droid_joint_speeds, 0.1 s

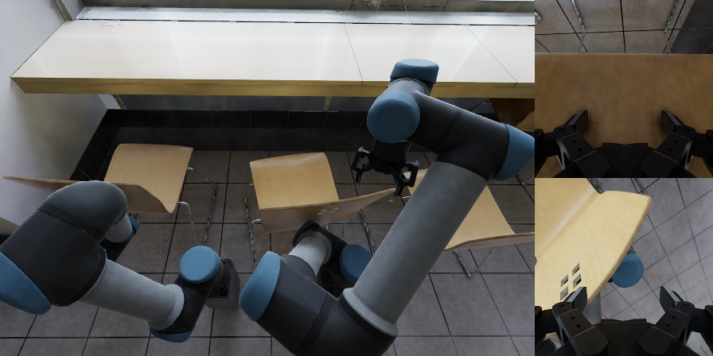R joints -216 -128 95 -44 -103 -1, 133 -249 154, -31 -5 -95, -51 -83 21, 85. L joints -111 -71 137 -183 -146 239, 223 645 -178, 86 -6 -50, 6 100 0, 85. Camera -192 48 684, 55 -1 -83, 0 -100 1

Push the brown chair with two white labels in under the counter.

[0.00, 0.00, 0.00, 0.00, 0.00, 0.00, 0.00, -0.32, 0.12, -0.05, -0.53, 0.18, -0.57, 0.00]
